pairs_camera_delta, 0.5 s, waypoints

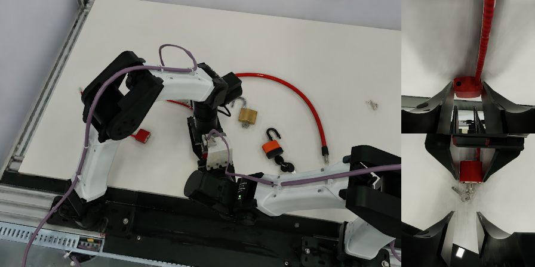R 32 112 885, -19 -36 92, 97 -21 12, 27. L 22 64 944, 2 63 77, 98 -16 10, 34. Camera 867, 1 -49 -87

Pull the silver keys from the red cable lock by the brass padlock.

R: position x=-3 y=-11 z=+8 rotation rx=+2.1 ry=+0.9 rz=+2.1 grip=+1 | L: position x=-1 y=+0 z=+0 rotation rx=-0.1 ry=-0.1 rz=-0.1 grip=-34
